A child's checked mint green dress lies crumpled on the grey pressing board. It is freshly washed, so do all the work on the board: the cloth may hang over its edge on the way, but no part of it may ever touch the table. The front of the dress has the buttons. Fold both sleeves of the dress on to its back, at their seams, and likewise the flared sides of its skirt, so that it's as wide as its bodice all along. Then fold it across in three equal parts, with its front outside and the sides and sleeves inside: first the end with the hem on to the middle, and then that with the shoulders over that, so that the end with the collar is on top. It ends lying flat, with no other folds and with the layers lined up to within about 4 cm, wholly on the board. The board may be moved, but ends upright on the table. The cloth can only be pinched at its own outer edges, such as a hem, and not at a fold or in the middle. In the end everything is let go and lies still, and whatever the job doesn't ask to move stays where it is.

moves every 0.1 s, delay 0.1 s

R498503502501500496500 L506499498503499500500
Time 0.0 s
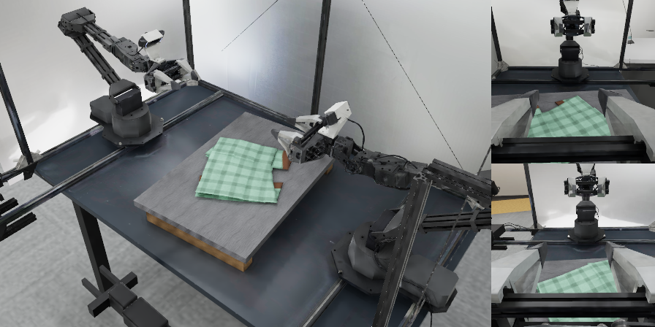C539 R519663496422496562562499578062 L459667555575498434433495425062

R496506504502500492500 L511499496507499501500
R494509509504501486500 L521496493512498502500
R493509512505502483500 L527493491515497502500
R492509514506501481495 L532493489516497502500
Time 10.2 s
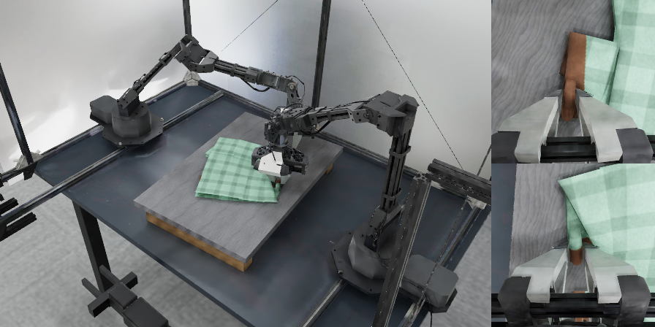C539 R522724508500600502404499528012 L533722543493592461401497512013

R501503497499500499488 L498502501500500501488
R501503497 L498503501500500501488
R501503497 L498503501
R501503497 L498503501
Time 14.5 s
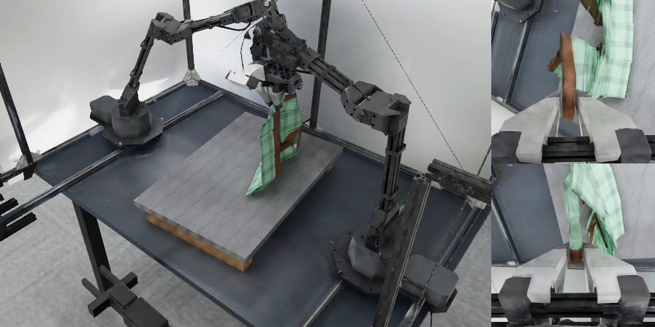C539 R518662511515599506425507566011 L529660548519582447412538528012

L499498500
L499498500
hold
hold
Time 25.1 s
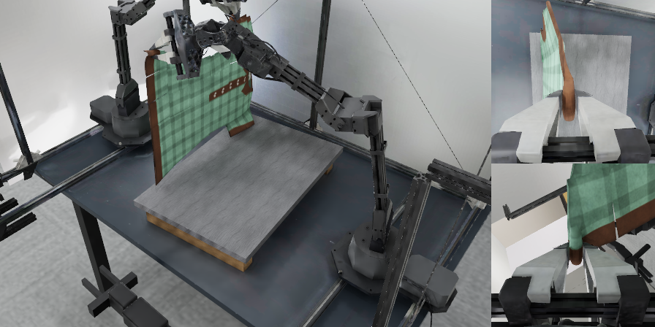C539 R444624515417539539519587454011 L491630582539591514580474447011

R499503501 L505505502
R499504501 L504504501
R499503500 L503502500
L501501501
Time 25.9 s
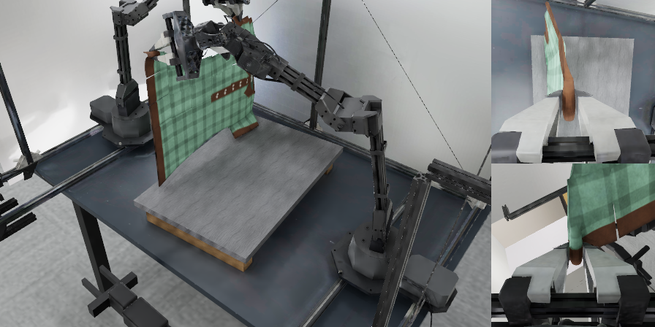C539 R444625515417540539520587454011 L493631583538591516581476447011

hold
hold
hold
hold
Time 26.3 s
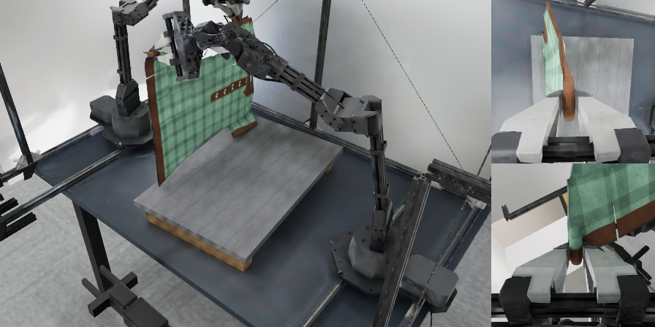C539 R444625515417540539520587454011 L493631583538591516581476447011

hold
hold
hold
hold
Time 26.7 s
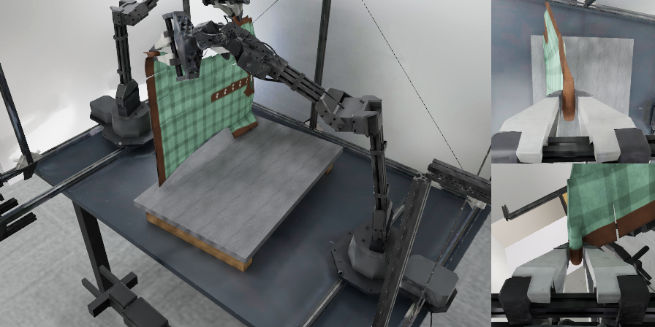C539 R444625515417540539520587454011 L493631583538591516581476447011

hold
hold
hold
hold
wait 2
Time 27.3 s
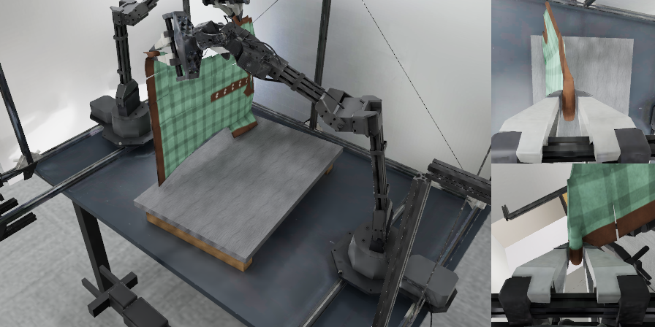C539 R444625515417540539520587454011 L493631583538591516581475447011

hold
R494500498503500500490 L492493498502498498490
R490500497506500501490 L483487496503498496490
R482500492510498502490 L473479495505497494490
R478500489511498502490 L467476495507497493490
R483502491507498501490 L478485497505497496490
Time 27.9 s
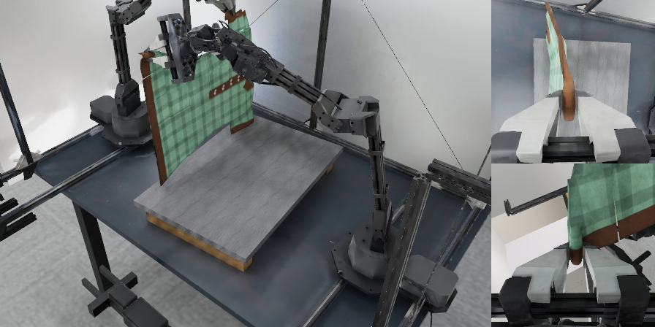C539 R439625514416535542520591464011 L485625582544587521581473448011

R483503490505498500490 L479491495504497498490
R482503491505499500490 L477496494505496499490
R485505485503499499490 L479503486504498499490
R490505479500499499490 L487512481
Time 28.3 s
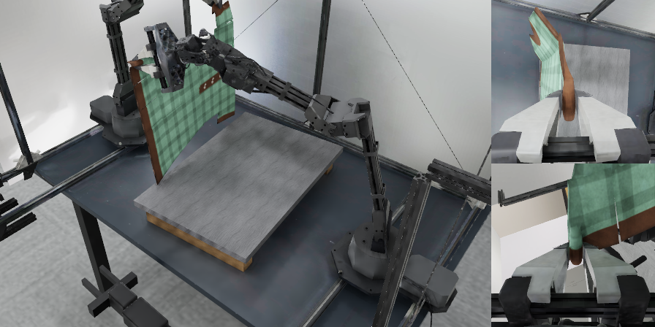C539 R433629510416535542523592469011 L477621579546585526581471449011

R502506479498499498490 L504518480
R511510482497500496490 L516520480502501501490
R520509484497501496490 L524522480502502501490
R526503484497502497490 L528525477501503502490
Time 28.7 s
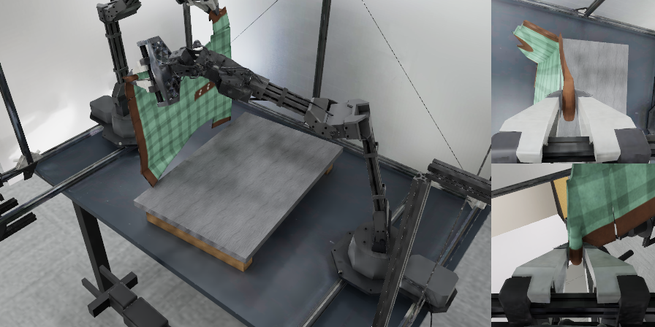C539 R433636504418541541528590466011 L479626573547584526580470448011

R528502483496502497490 L530527476501503503490
R527503482496501497490 L530527477501502503490
R527507483496501497490 L530529479500501503490
R528509484495501497490 L530528482
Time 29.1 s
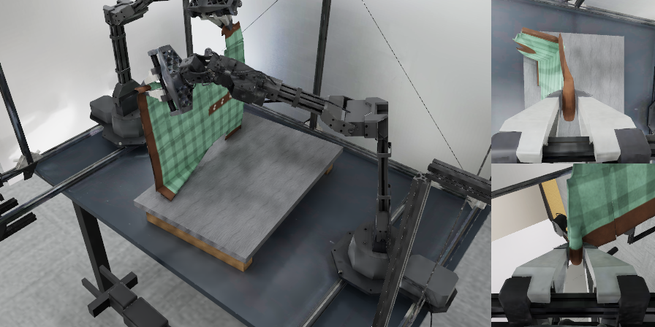C539 R441640498421547540532586461011 L488634565546585524579472445011

R527512484496500497490 L529529483500501501490
R527515484496500497490 L528531483
R525519484496500497490 L526534484
R525521484496499496490 L525536485500500502490
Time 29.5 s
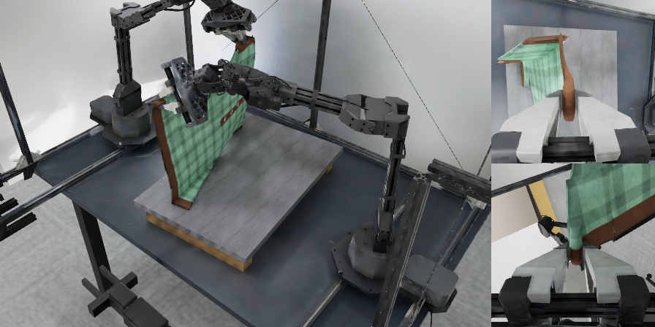C539 R450647492424554537537582457011 L497642559547585522578471444011

R524523485495499495490 L524537486
R523525486495499495490 L523538487
R523526485495499494490 L522538487
R523527485495499495490 L521538488
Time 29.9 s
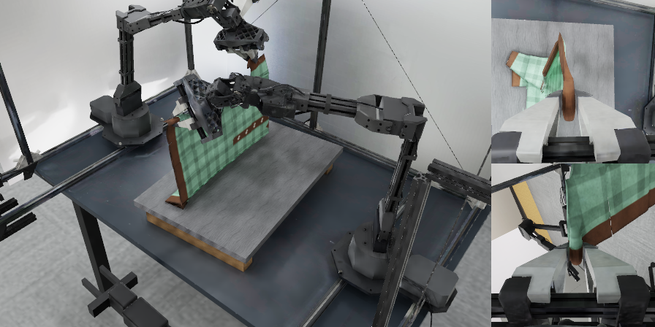C539 R458657487428561533544577454011 L505653554547586521578471444011

R522528485495499495490 L521538488
R522529485496499496490 L522538489
R521529485496499496490 L521537488
R521529486497499496490 L521537489
